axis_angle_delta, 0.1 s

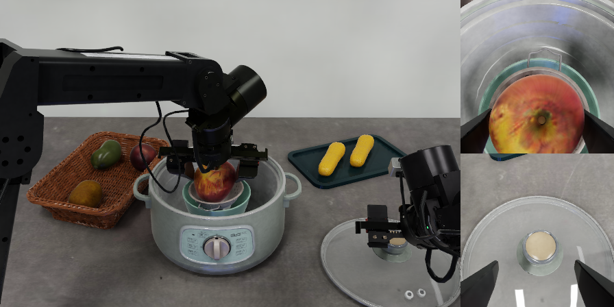R 231 -287 109, 72 -6 -69, -9 -100 0, 65. L 348 6 140, 49 -2 -87, -9 -100 -3, 70. Camera -331 -7 581, 86 -2 -50, -2 -100 0

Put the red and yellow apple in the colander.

right position: 0.0 0.0 0.0; rotation: 0.44 -0.44 -0.78 0.1; gripper: 6.6
left position: -0.1 -0.2 -0.6; rotation: -0.40 0.77 -0.50 1.5; gripper: 3.4
